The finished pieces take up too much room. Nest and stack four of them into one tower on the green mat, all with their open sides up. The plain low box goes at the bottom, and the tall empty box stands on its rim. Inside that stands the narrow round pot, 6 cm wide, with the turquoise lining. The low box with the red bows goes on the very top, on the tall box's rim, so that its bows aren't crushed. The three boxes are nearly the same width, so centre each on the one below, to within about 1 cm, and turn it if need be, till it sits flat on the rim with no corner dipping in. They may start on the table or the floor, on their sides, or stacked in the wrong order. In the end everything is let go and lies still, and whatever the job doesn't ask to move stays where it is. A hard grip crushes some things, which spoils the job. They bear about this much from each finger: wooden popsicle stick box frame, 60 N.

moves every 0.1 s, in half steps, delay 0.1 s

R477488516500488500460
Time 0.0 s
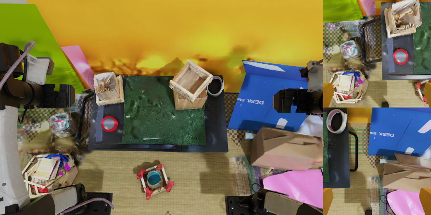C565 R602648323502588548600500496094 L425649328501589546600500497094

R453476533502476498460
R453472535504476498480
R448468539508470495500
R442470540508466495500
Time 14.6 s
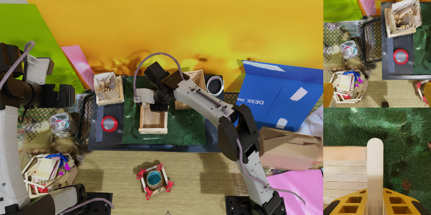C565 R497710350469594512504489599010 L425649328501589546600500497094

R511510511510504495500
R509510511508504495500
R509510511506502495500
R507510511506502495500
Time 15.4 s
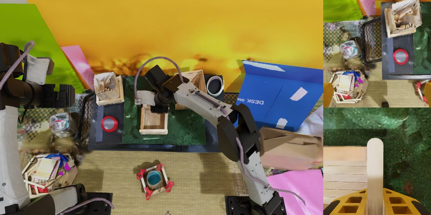C565 R498713350469594515505486599010 L425649328501589546600500497094

R511528505499502492500
R511534505499502492500
R511540505499502490500
R512544503497502490500
R512550503497502488500
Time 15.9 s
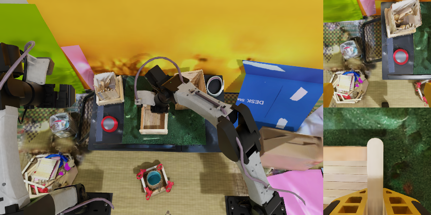C565 R498713351469594515504486599010 L425649328501589546600500497094

R514556503495502488500
R514556503495502488500
R514560503495502488500
R514564503495504488500
R516568502495504488500
R516572502495504486500
R500500500500500500500
hold
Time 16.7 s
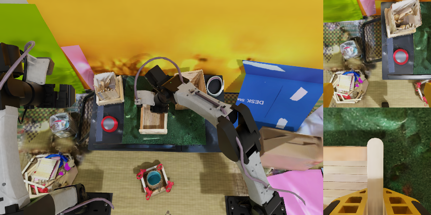C565 R497713351468594515504486599010 L425649328501589546600500497094

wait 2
R500504500500500500533
R500504500500500500533
R502504500500500498518
hold
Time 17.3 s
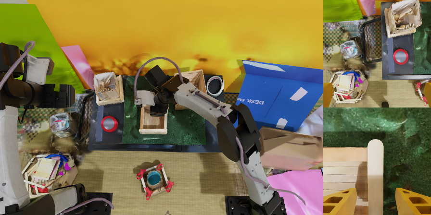C565 R497714351468593515504486599042 L425649328501589546600500497094

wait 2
R491470495500500500500
R481436490502500502500
R478408496505502506500
R472392501509502509500
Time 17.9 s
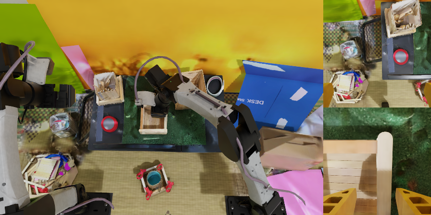C565 R498713349471595512504489599042 L425649328501589546600500497094

R496380504509500507500
R517374508506498503500
R547380509504492502500
R567390511504488502500
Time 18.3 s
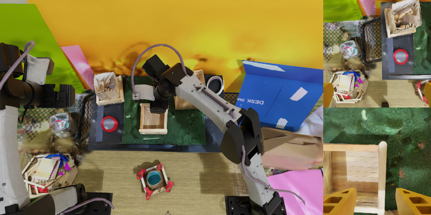C565 R498695346471595511501489599042 L425649328501589546600500497094

R584418516502490502500
R580436516502490504500
R571452509502490504500
R573462503498490502500
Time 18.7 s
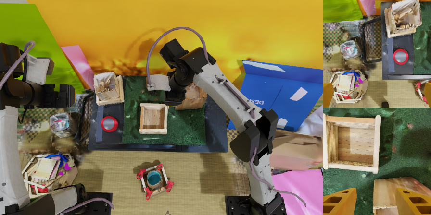C565 R511683348471595509499490600042 L425649328501589546600500497094

R578472498496492500500
R580482498494494499500
R582486500494496499500
R576488499494496501500
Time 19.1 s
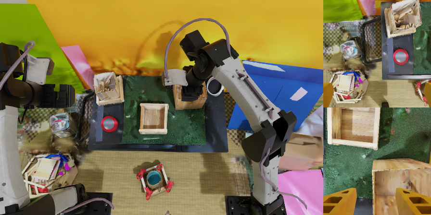C565 R525676348471595507496491600042 L425649328501589546600500497094

R568490499494496503500
R556492499
R534510499496498500500
R518524498
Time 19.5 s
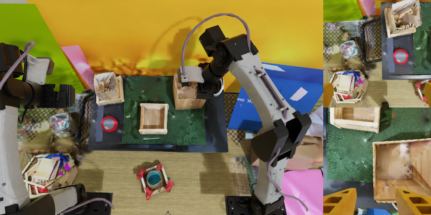C565 R536674348470595505496493600042 L425649328501589546600500497094

R510530499
R508528501
R510522503498502502500
R510518503
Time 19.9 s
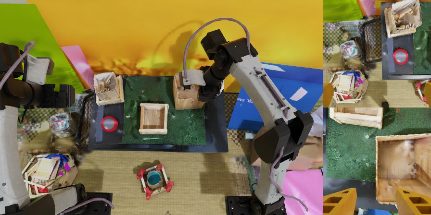C565 R537678348471596504495494600042 L425649328501589546600500497094

R510518501498504502500
R508518501
R508516501
R506510503
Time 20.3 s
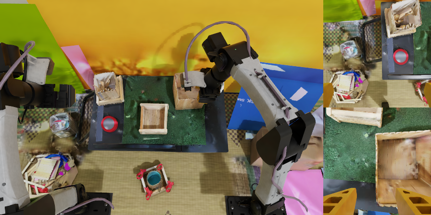C565 R538680348470595505496494600042 L425649328501589546600500497094

R506504503
R504502504
R504502504
R504502504
R504502504
R504502502
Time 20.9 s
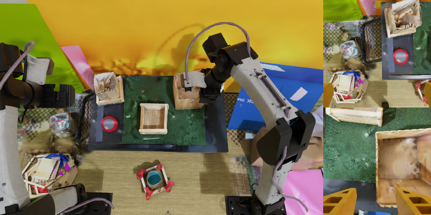C565 R539681348470595504496495600042 L425649328501589546600500497094

R502502502
hold
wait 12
R489524495
R481546492498500498500
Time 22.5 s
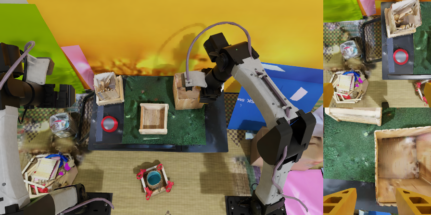C565 R539681349469595505497494600042 L425649328501589546600500497094

R481562488495500494500
R485562491499502492500
R483570494497502492500
R487578493491502489500
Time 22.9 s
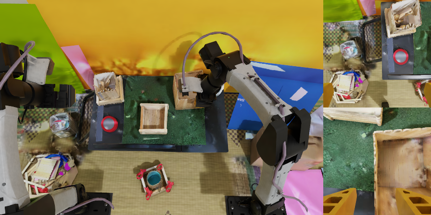C565 R537690349469595504497494600042 L425649328501589546600500497094

R489574495491502489500
R487574495491502489500
R491574493491502489500
R493554493491502491500
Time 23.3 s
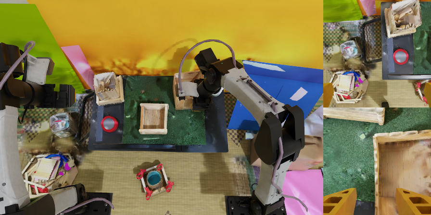C565 R535698349470595504497495600042 L425649328501589546600500497094

R497538494493502491500
R500510500498502496500
R502490504504500502500
R500490504504500502495
R498492500502500500495
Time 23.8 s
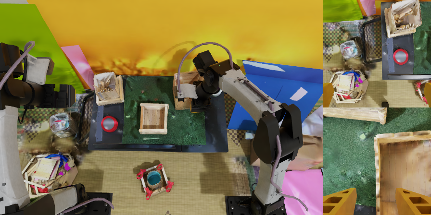C565 R535701349470595503497496600041 L425649328501589546600500497094

R500490500502500500490
R498490500502500500490
R498490500502500500490
R500490500502500500490
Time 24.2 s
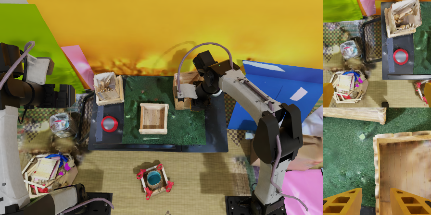C565 R535701349470595503497496600028 L425649328501589546600500497094

R500490500502500500490
R498490500502500500490
R500490500502500500491
R500490500502500500493
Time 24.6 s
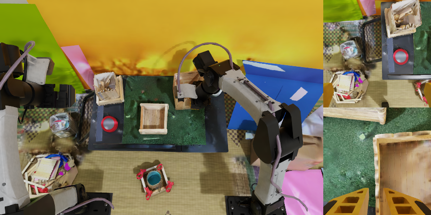C565 R535701349470595503497496600013 L425649328501589546600500497094

R498490500502500500495
R498490500502500500495
R500492500
R502504496
